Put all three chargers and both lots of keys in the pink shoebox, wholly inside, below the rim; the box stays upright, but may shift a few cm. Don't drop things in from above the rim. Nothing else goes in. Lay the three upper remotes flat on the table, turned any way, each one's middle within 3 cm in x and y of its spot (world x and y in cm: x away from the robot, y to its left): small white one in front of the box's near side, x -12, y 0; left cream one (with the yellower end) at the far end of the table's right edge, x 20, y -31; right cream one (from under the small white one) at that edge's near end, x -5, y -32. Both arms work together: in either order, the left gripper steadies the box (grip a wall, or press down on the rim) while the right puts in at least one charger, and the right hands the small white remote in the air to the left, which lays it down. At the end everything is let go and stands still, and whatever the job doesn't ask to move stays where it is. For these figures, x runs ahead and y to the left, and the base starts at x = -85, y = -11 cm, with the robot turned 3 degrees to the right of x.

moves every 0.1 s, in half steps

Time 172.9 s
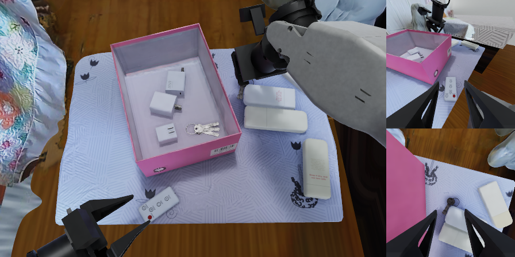C567 R528625336489594533597502526057e585550225 L476617261575535555559499420050e397547143 E500544

R495516507482512497500e481480542
R504506515488510496500
R523508518485516494500
R518516511483514493500e488472547
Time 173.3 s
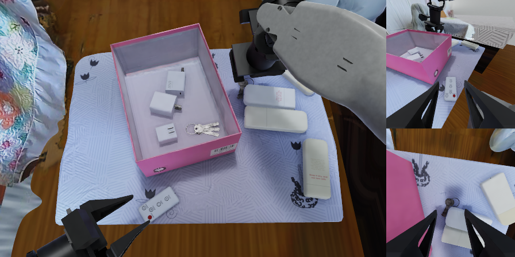C567 R529629337495597522599502516057e580548232 L476617261575535556560499420050e397547143 E500544

R504502511490506496500
R510496516494508497500
R512504512490510496500
R509512506488510496500e490474535
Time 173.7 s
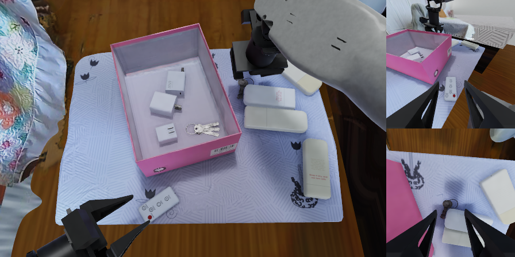C567 R530631338497599516599501511057e578545237 L476617261575535556560499420050e397547143 E500544

R507502509492506497500
R510496516494506497500
R508498511494506497500
R503500505496504497500e501482520
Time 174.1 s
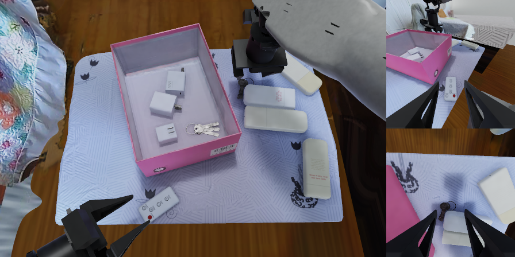C567 R531633339499599510600500506057e575542242 L476617261575535556560499420050e397547143 E500544

R498496502e506486513
R507492507
R511492508
R510498504
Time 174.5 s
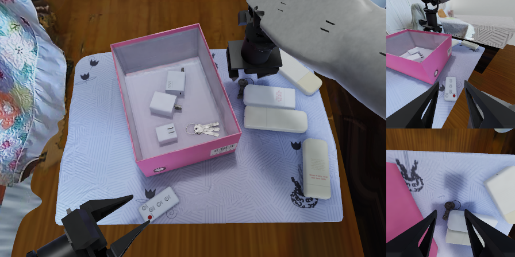C567 R529633339499600510600501507057e575541243 L476617261575535556560499420050e397547143 E500544

R510498502
R508496501
R504496503
R504498503
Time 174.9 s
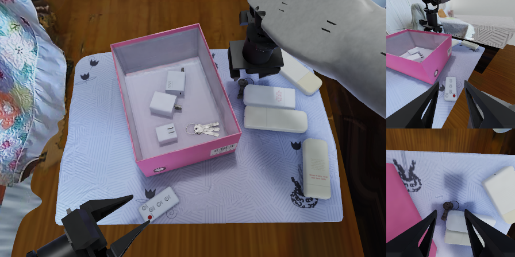C567 R530633339499600510600500506057e575541243 L476617261575535556560499420050e397547143 E500544

R502496500
R504496503
R504496503
hold
R502496500
R502496502
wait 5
R502504500500496500500
R502510500500494500500
R504508503500494500500
R502508502e511478520
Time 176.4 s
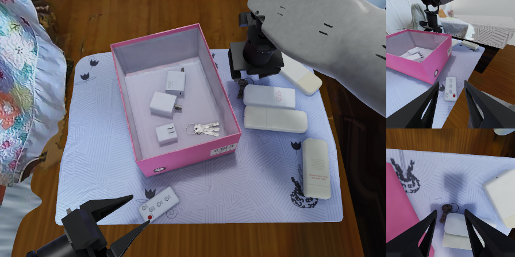C567 R530635339499600510600500510057e575540244 L476617261575535556560499420050e397547143 E500544

R502508502e511476522
R506500511
R508498513
R503506505
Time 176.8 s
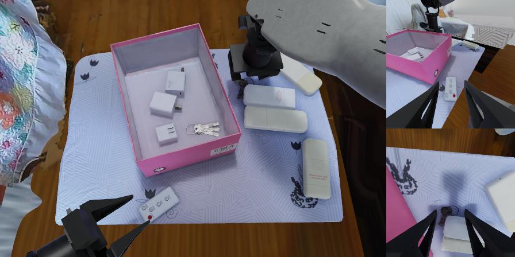C567 R531636340499599510600500510057e576537247 L476617261575535556560499420050e397547143 E500544

R500506500e504484513
R500508498e506482515
R499504504
R501506504
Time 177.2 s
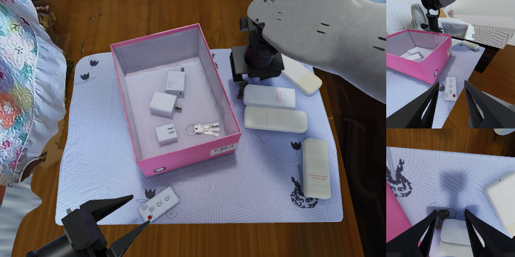C567 R532638340500599510600499510057e577535249 L476617261575535556560499420050e397547143 E500544

R498510498
R492512497
R500500500
R500500500
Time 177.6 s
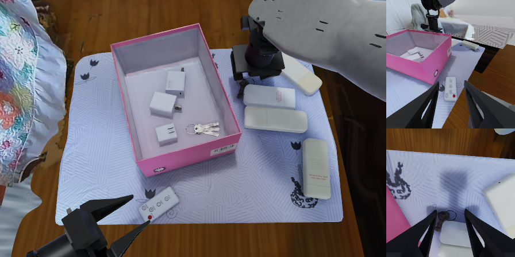C567 R532639341499599510600500509057e576535250 L476617261575535556560499420050e397547143 E500544

R501502496
R497502495
R497500495
R497498495
R499498496498500500460
R499500496498500500460
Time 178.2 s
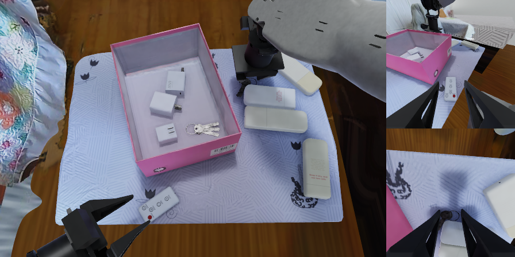C567 R532639341499599510600500509040e576535250 L476617261575535556560499420050e397547143 E500544

R498498498500500500460
R502498498500500500463e508494503
R501498496498500500463
R499498496498500500463
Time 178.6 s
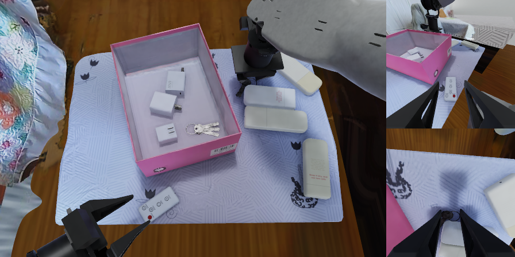C567 R532639341499599510600500510037e576534250 L476617261575535556560499420050e397547143 E500544

R498494498
R498490498
R495488505
R490488513e499482520
